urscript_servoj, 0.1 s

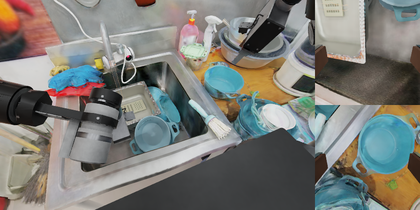R joints -6 45 59 -123 96 135 32, 445 -450 483, 32 -2 -95, 59 -78 22, 74. L joints -21 109 8 -101 -87 83 -30, 438 0 297, 39 1 -92, -92 -1 -39, 74. Torso joints 476. Base. Head -22 53. Camera 130 -21 773, 57 -23 -79, -37 -93 1
servoj([-0.1078, 0.7906, 1.0285, -2.1454, 1.6834, 2.3484, 0.5622]) # right
rq_move(0) # right
servoj([-0.3648, 1.8959, 0.1466, -1.7594, -1.5161, 1.4492, -0.5322]) # left
rq_move(0) # left
set_torso([0.476])
set_base([0.000, 0.000, 0.0000])
set_head([-0.3810, 0.9225])

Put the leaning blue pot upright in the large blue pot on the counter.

servoj([-0.3566, 1.8942, 0.1582, -1.7571, -1.5057, 1.4410, -0.5293]) # left
rq_move(116) # left
